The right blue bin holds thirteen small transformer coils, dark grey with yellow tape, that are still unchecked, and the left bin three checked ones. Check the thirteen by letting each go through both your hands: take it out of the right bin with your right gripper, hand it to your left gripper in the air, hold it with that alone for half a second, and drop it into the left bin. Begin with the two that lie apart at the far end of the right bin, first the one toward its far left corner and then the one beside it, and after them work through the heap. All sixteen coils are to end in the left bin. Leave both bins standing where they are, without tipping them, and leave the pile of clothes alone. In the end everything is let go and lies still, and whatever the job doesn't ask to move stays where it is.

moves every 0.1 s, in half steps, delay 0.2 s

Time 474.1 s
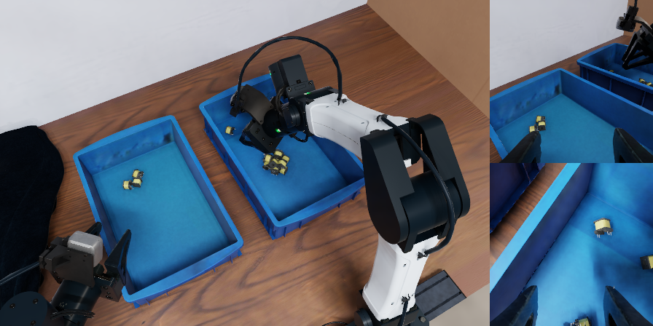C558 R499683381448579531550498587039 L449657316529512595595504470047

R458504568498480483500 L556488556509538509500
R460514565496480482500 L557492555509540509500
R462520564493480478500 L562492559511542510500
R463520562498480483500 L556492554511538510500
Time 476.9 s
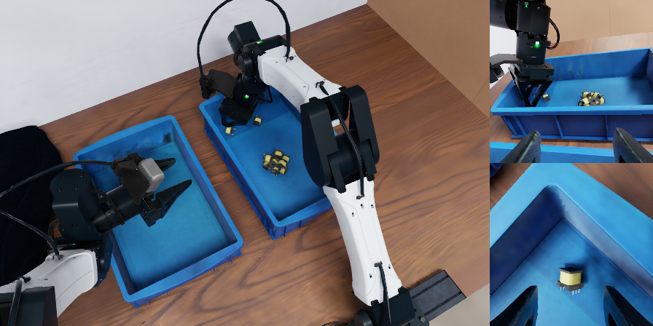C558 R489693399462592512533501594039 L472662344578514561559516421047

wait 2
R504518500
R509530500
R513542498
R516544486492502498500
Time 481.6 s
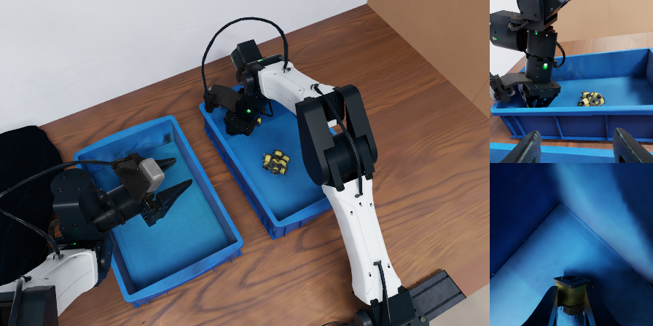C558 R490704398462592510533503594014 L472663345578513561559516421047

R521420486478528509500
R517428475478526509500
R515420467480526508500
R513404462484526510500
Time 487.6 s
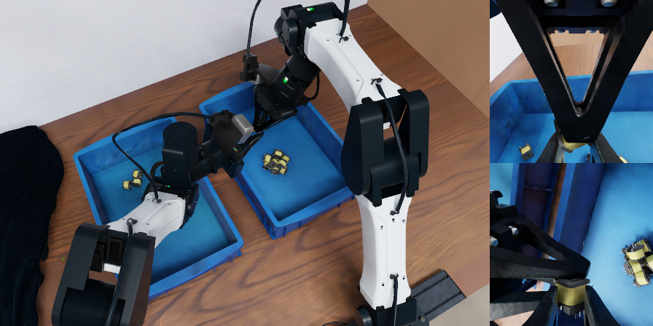C558 R505668373454587483566546560014 L507671373578514560558516420017

R500500500500500500525
R500498500500500500525
R506490501500500500513 L491508500
R512480504 L485516499500498500490
R517488532514490498500 L464514483495494509490
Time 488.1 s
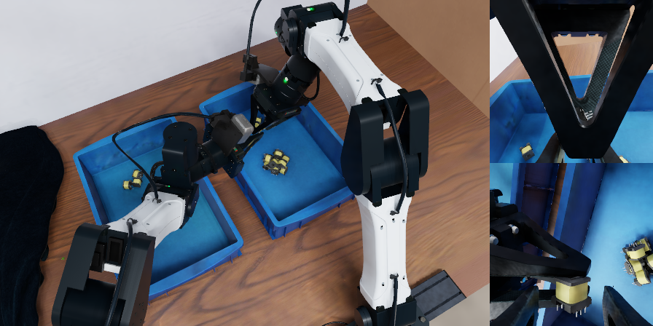C558 R505668372454587482566546559038 L507672374578514561559516421017

R523498564530482495500 L447512463489490517504
R520522583533476492500 L427498451489488521500
R517546585531474489500 L412446452501486521490
R512548576526476489500 L420428463507488517490
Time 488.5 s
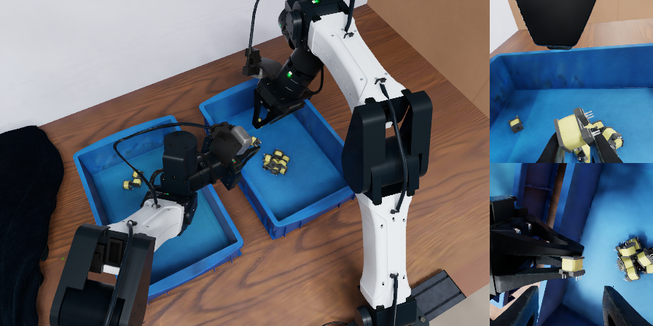C558 R507665375456588485564543564038 L505680369576524560559512420017

R506546575528476490500 L420440463505490516504
R501542581531474489500 L419462456502490517500
R499542576530476491500 L422472455501492516490
R497550575529476488500 L418476458500490518490
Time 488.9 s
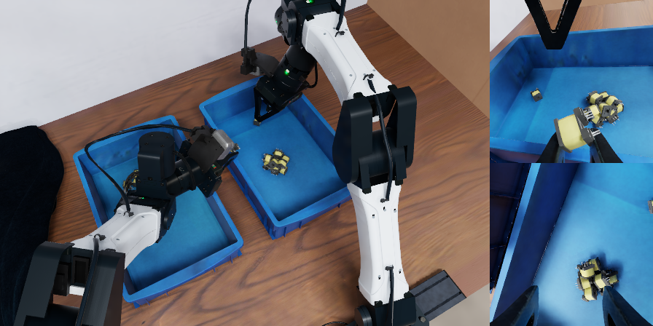C558 R508672385461592492558532575038 L493676363570533564562516424017

R496552572529476488500 L417480457500492518504
R495546570528478490500 L422482459502492517500
R493552562526476489500 L424498465502492517490
R490556558529474488500 L428516465500492518490
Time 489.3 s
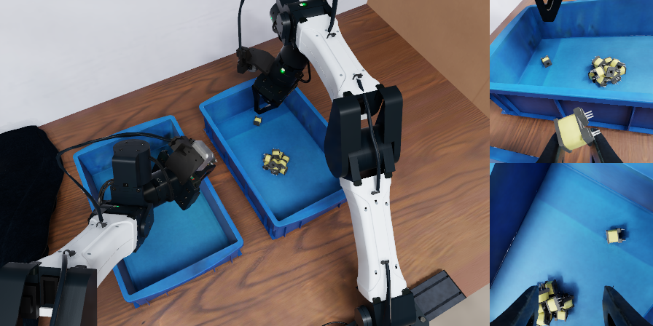C558 R508679396465594501551518584038 L481677357563543565565517426017

R489556551526476489500 L436522467498492517504
R493554526514482489500 L444530473497492519500
R496558507503488490500 L456530480498492517500
R498558499497492492500 L464530483498492517490
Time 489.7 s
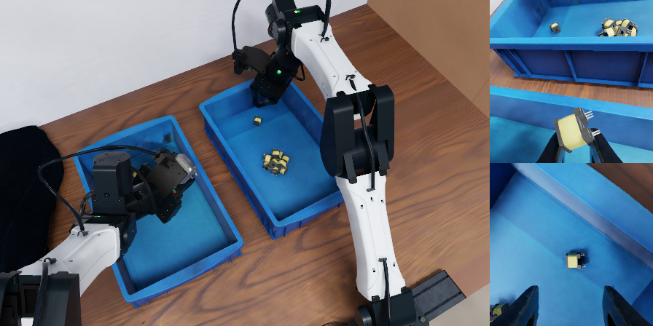C558 R507684405467594512543503590038 L472684353556551565566520428017

R496548500498494495500 L470526484498492512490
R496540500498494495500 L476528485496492512504
R496532500498496495500 L481534485495494509500
R495528502 L484534487494494508500
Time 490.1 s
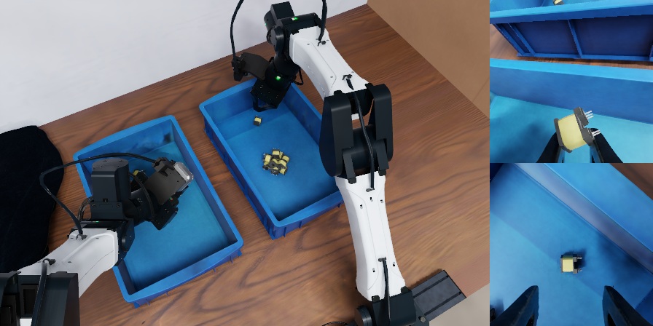C558 R507688405468594512540502592038 L468688352550556567566525429016

R495528502 L489536486495496506490
R493528501 L492536485493496505490
R495522502 L494534486493498505504
R496512503 L494532486493498505500
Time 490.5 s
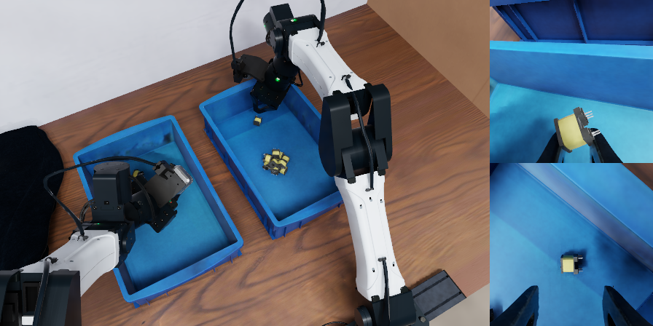C558 R507690405469594512540502592038 L466691352545558568567528431016

R501502503 L497530485494498503500
R501498503 L498526486494498503490
L501520485
L503516486496500500504
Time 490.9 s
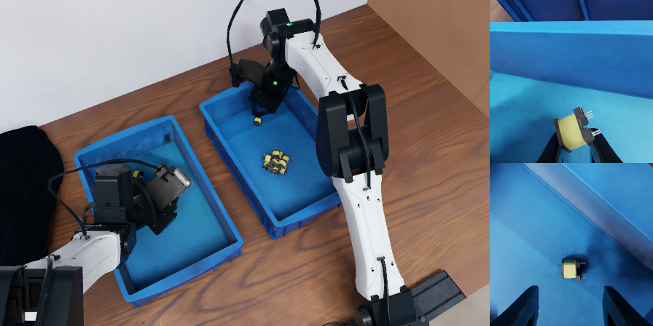C558 R507692405470595511539502592038 L465694352542561567568528432017

L503514486
L504514484
L504514484496502498490
L502510488
